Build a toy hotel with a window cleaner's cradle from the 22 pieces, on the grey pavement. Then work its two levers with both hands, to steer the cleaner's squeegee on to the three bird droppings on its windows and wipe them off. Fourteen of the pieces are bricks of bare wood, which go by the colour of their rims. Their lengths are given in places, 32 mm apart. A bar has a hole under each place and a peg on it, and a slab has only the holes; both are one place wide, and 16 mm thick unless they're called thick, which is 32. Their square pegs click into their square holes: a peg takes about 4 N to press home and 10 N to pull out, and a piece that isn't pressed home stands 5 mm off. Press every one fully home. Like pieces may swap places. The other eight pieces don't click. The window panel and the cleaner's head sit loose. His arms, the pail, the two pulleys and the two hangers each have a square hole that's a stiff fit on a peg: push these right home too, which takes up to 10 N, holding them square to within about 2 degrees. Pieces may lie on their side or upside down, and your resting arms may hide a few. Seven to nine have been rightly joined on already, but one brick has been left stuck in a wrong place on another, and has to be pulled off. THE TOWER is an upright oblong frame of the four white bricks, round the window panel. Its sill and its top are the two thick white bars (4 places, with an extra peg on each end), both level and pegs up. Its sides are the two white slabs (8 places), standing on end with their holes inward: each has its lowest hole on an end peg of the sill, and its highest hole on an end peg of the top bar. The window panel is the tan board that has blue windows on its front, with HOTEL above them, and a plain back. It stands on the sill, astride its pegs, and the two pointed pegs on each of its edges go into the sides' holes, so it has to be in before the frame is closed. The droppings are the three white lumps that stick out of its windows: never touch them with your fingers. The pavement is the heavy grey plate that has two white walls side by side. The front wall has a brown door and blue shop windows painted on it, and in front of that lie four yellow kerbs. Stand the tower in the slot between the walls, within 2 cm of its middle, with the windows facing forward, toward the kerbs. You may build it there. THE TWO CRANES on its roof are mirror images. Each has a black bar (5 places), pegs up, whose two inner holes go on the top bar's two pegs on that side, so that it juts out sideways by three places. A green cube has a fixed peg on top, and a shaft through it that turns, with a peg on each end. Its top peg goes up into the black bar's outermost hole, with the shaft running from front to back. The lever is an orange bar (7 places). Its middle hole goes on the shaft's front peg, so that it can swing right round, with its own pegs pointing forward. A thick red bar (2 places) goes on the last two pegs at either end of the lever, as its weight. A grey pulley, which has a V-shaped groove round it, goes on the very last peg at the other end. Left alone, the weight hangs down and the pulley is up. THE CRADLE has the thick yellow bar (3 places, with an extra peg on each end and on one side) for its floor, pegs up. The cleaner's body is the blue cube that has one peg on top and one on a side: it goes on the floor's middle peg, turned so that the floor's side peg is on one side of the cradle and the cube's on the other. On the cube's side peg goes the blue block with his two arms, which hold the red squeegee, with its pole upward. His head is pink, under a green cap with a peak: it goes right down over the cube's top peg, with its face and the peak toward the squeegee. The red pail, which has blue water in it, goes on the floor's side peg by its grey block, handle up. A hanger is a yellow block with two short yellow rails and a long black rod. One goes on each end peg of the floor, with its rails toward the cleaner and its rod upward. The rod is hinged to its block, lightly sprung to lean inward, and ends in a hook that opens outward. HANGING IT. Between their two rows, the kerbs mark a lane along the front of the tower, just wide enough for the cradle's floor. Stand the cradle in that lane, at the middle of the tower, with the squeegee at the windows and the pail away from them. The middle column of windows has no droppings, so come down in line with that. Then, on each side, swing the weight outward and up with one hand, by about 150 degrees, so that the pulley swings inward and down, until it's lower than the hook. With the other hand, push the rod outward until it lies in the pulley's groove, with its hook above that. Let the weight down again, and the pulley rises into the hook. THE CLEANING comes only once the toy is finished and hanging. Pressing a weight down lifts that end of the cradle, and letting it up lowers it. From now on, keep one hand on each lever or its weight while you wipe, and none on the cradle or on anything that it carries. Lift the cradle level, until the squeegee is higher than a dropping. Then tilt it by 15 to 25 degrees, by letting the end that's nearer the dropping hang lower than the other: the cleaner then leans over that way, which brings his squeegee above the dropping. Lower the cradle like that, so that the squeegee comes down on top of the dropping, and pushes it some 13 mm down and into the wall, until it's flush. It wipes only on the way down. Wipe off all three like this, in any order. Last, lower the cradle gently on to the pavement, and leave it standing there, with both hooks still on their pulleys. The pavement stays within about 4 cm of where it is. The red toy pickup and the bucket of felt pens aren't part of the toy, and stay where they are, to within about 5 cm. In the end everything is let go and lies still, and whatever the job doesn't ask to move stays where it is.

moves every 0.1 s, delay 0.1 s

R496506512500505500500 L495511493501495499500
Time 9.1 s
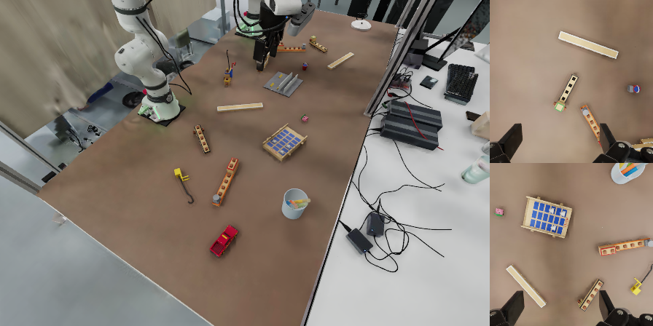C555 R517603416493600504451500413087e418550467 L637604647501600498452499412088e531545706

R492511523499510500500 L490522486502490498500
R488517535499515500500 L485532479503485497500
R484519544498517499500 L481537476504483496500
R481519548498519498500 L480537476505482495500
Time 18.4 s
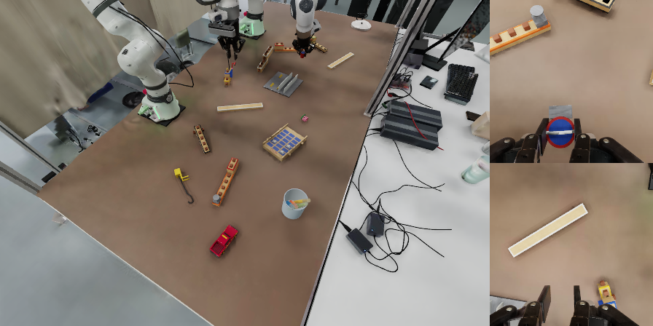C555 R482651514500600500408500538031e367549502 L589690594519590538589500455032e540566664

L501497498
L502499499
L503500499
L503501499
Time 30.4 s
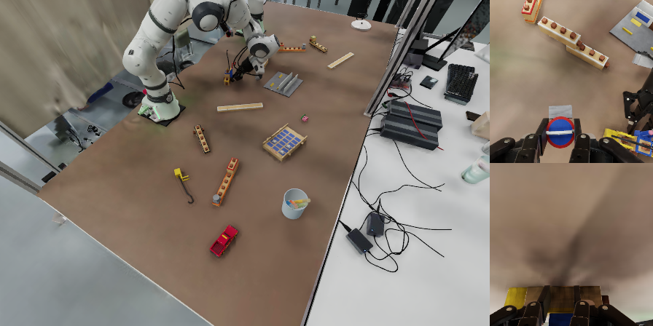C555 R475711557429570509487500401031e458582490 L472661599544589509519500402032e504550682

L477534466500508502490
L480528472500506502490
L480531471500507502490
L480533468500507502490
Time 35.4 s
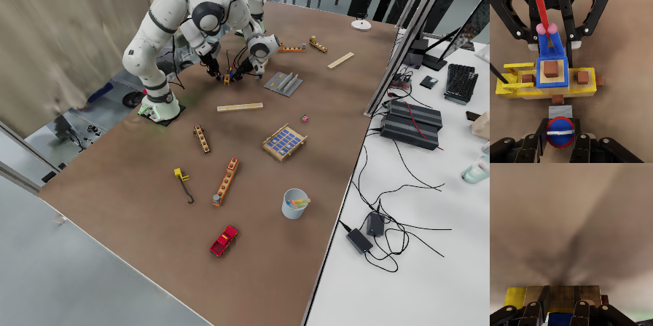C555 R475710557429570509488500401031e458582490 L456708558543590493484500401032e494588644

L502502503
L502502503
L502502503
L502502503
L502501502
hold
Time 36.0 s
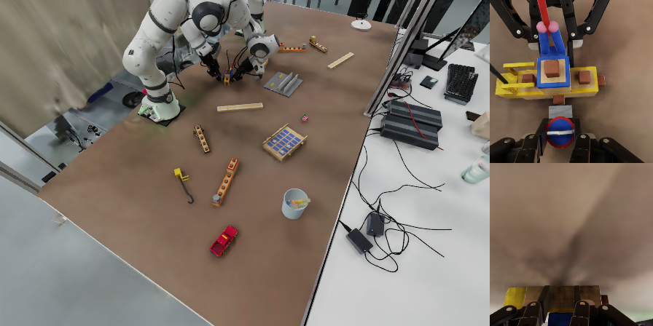C555 R475710557429570509488500401031e458582490 L457709559542590493484500401032e495588644

L500498501
L499497500
L499497500
L500497500
L501497500
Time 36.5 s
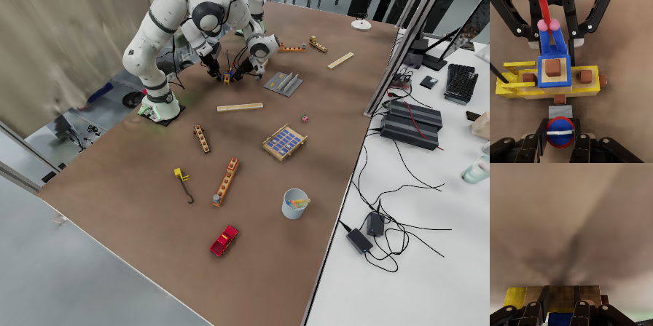C555 R475710557429570509488500401031e458582490 L456709559542591494483501401032e495588644

L502497500
L502498500
L502499500
hold
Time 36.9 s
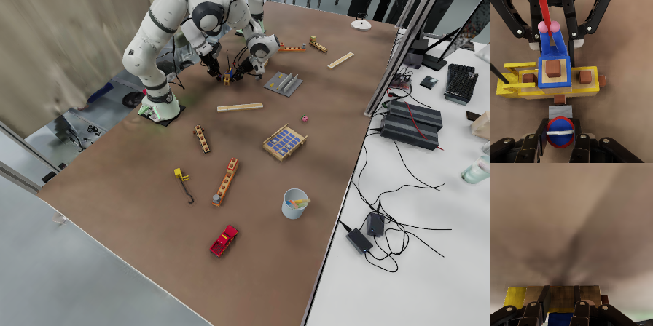C555 R475710557429570509488500401031e458582490 L457708559542591493483500401032e495588644

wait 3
L501500500
L502500500
L503500500
L503500500
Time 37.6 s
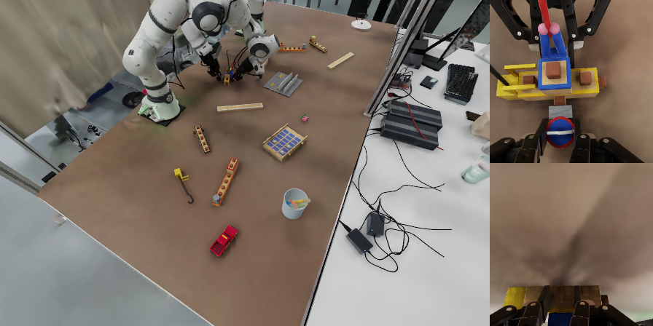C555 R475710557429570509488500401031e458582490 L457708559542590493483500401032e495588644

L503500500
L503500500
L503500499499499499490
L504499499
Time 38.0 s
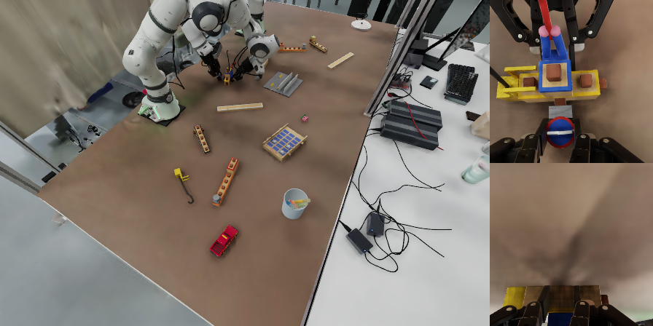C555 R475710557429570509488500401031e458582490 L458708559542590493483500401032e496588644

L503499499
L503499499
L502499499
L502500499
L502500499
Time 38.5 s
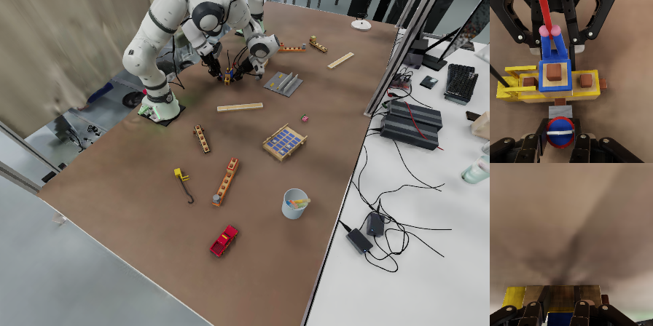C555 R475710557429570509488500401031e458582490 L458708559543590493484500401032e496587644

L502500500
L502500500
L502500500
hold
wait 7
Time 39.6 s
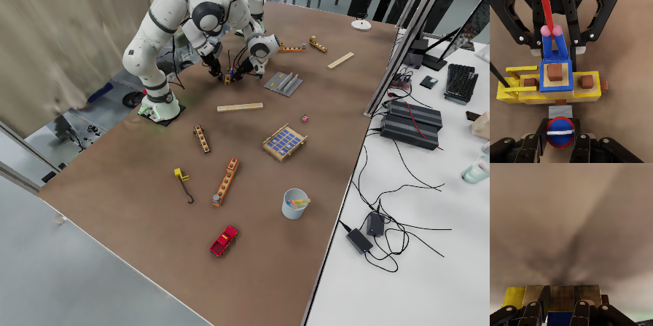C555 R475710557429570509488500401031e458582490 L459708559543590493484500401032e496587644

L498500500
L498500500
L498500499500500500514
L498500499500500500511
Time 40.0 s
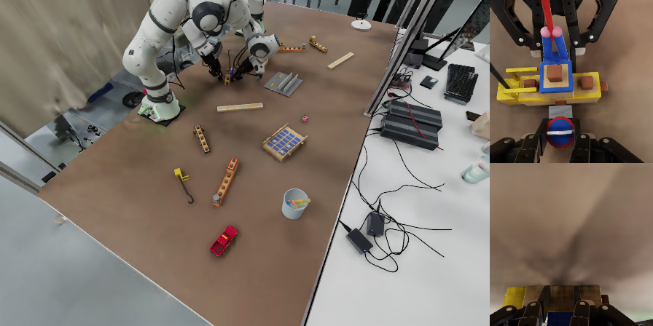C555 R475710557429570509488500401031e458582490 L459708559543590493484500401032e496587644

L498500499500500500511
hold
L498501500
L498501500
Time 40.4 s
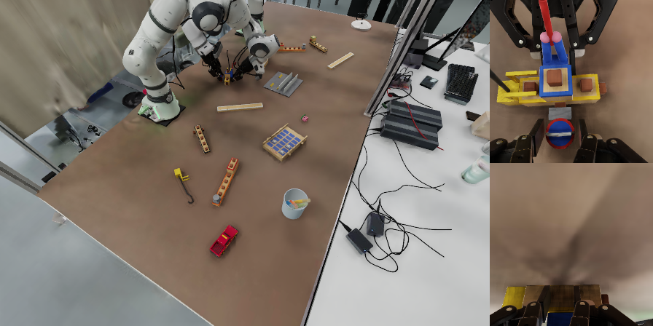C555 R475711557429570508488500401031e458582491 L459708559543590492484500401044e495587644

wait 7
L494501501501499501500
L488501502501498501500
L484501503501497502500
L482501504501497502500
L484502504502497502500
L488503504502497501500
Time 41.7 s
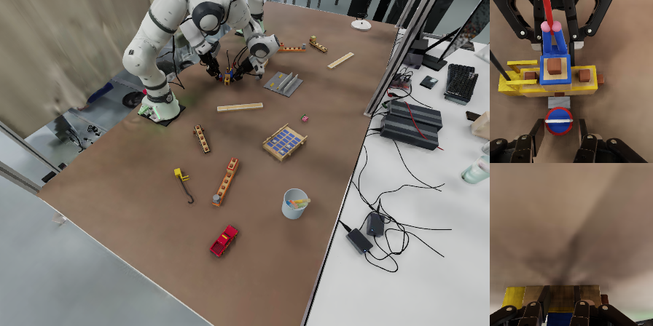C555 R475711557429570508488500401031e458582491 L455707559543590492485498401044e494587645

L489504503502497501500
L489505503502497502500
L488506503502497502500
L489505503503497502500
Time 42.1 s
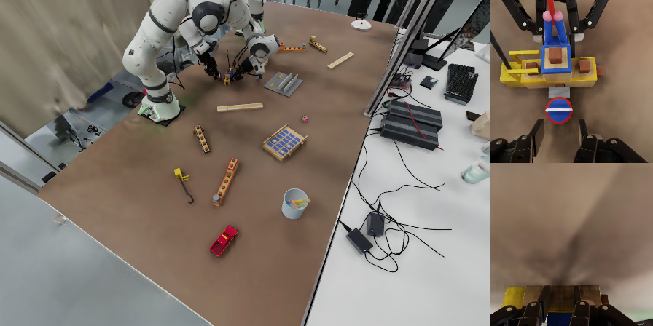C555 R475711557429570508488500401031e458582491 L452707559542590492486498401044e492588645

L491505503503497501460
L494504503503497501460
L495504503502498501461
L496504503502498501471
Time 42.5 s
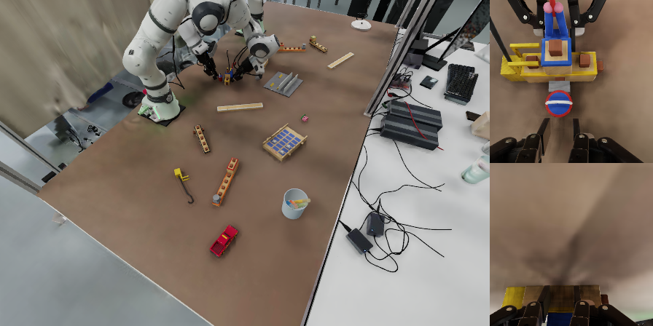C555 R475711557429570508488500401031e458582491 L451707559542590493487498401019e492589644

L497503503502498501481
L497503502502498501491
L497503502
L498502501
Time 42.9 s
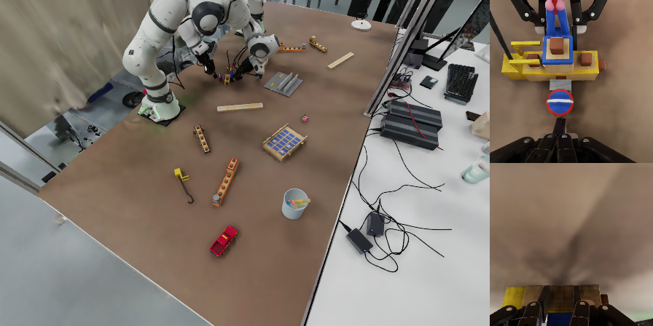C555 R475710557429570508488500401031e458582490 L451708559542591494488499401000e491590644

L498502501
hold
hold
hold
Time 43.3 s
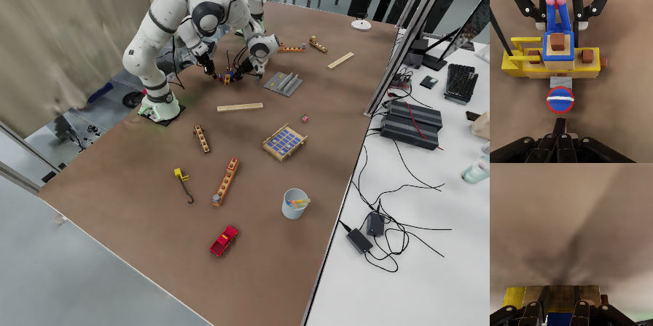C555 R475710557429570509488500401031e458582490 L450709560542591495489500401000e491591644

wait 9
L503501501
L505502501501501501500
R498499501 L507502501
R497499501 L508502501501501500500
R496499501 L508502502
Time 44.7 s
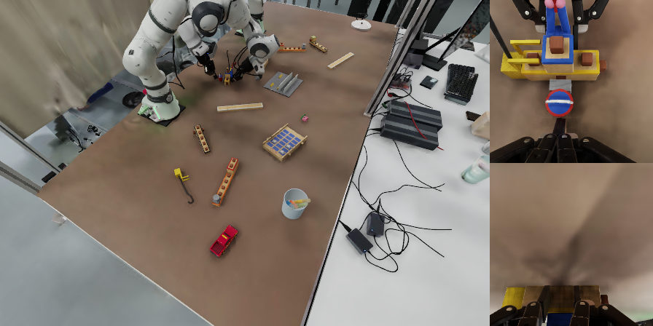C555 R475711557429570509488500401031e458582490 L451708559542591495490500401000e492591644

R495498501500500501500 L507501502
R494497501 L509501502500502499500
R492497501500499503500 L511501502
R491497501500499503500 L513501501500502498500
R490497501500499503500 L515500501500502498500
R488496501500499504500 L517499500500502497500
R487496501500499504500 L519499500500502497500
R487496501500499504500 L519499500500502497500
R487496501500499504500 L518499500500502497500
R487496501500499504500 L518499499500502497500
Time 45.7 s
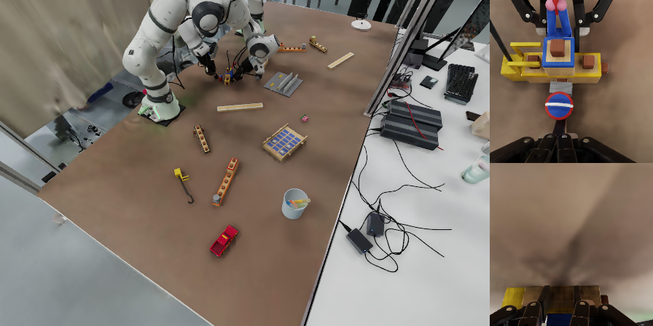C555 R475711557430570509488500401031e458582490 L452709559542591496490500400000e492591643

R487496501500499504500 L517498499500502497500
R489496501500499504500 L514497500500502497500
R489496500500499504500 L514497500499502497500
R489496500500499504500 L514497500499501497500
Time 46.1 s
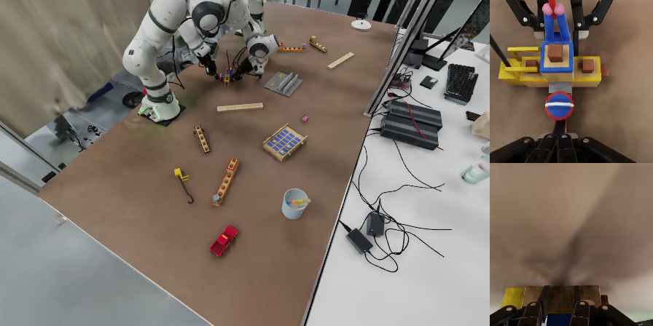C555 R475711557429570508488500401031e458582490 L453709559542591496489501401000e493591643

R489496500500499504500 L514497500499501497500
R489496500500499504500 L514497499499501497500
R489496500500499504500 L514497499499501497500
R489496500500499504500 L514497499499501497500
R489496500500499504500 L514497499499501497500
R489496500500499504500 L514497499499501497500
R489496500500499504500 L514497499499501497500
R492497500500499503500 L510498500
R495498500500499501500 L506498500500500499500
R499499500 L501499501
R504500500500500500500 L497500501500500500500
R512496498 L490495502
R520493497 L483490503
R530486496 L476481504
R538482496 L468472504
R543476498501505499517 L461465509499498502531
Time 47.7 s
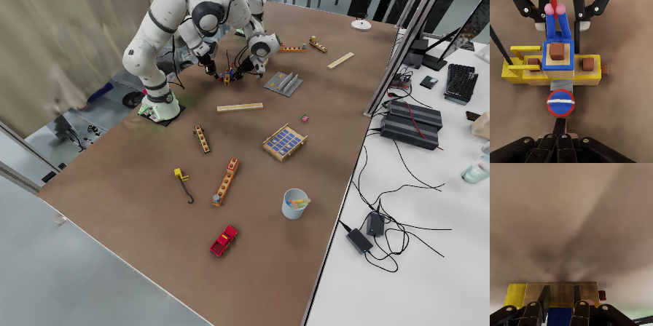C555 R478707557429570509488500401031e458582490 L451707560542591497489501401000e492590644

R545473501501509499517 L457461514499496503531
R538475505502513499514 L457464522498493505528
R530477507502515499505 L458468528496489507518
R523479508502516499500 L460472532496487508508
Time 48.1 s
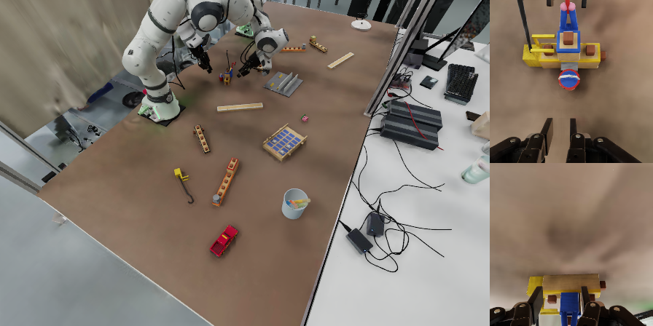C555 R488700558431570517477501403049e457581488 L440697564539592497493500400032e489586647

R517485507501512499500 L472481528496489506500
R516488509501514498500 L478482532496487507500
R516489512501517497500 L481481537495485509500
R515490512501517497500 L483481537495485510500
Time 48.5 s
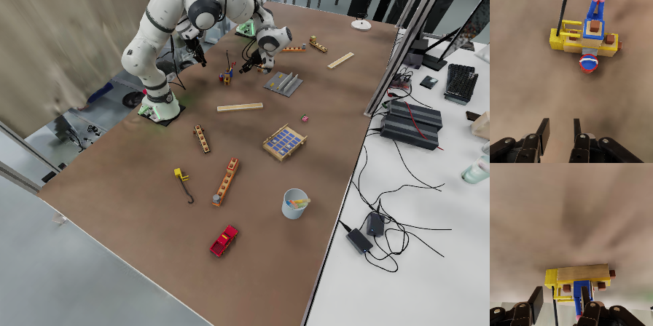C555 R491695561433569527464502407049e456578486 L433691572533594499504498400031e490580651

R517491511501518497500 L499482538495484510500
R519492512500519497500 L515485538494483510500e518450538
R518494512500518497500 L523488536495483509500e517451541
R518496512500517497500 L533491534495483508500
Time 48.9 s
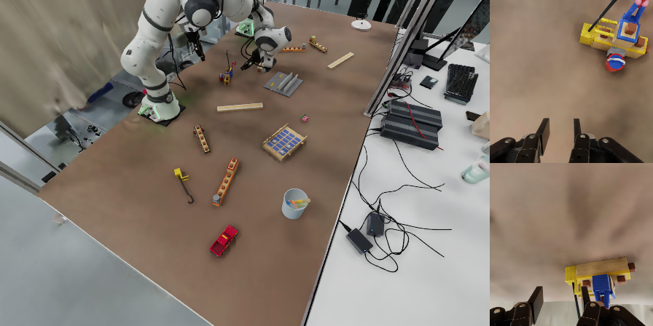C555 R494693564439570538450503413049e454576485 L433688580526597501517496401031e493572656

R518498513500517497500 L538491531495484507500
R519499513500518497500 L541493530494485507500
R516499509499514498500 L531494523495488505500
R517498509499514498500 L531494523495488505500e508471539
